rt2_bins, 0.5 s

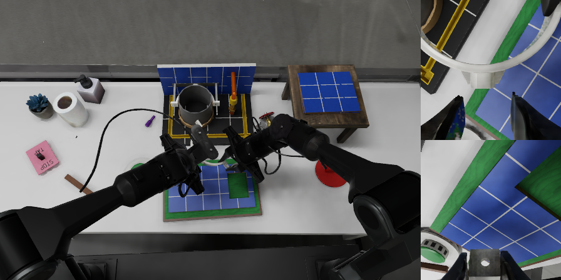R 274 -44 105, -3 56 -83, -80 -51 -32, 22. L 272 58 137, 42 -9 -90, -79 -52 -32, 35. Camera 3 5 849, 42 -1 -91, -2 -100 0

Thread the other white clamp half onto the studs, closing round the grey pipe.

0 128 128 128 128 128 128 255 131 127 121 128 128 128 160
